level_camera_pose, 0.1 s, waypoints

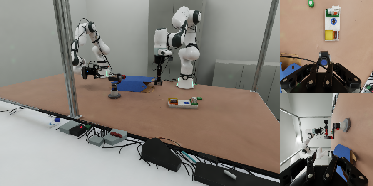R -356 308 1537, 93 -1 -36, 1 100 -1, 60. L 144 288 1209, 0 100 0, -10 0 -99, 33. Camera 487, 0 32 95, 100 0 0
R411577634593499464501600499060 L536572552500600500490500401033

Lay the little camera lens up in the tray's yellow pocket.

R411577634593498463502600500060 L549575550499600500485500401000
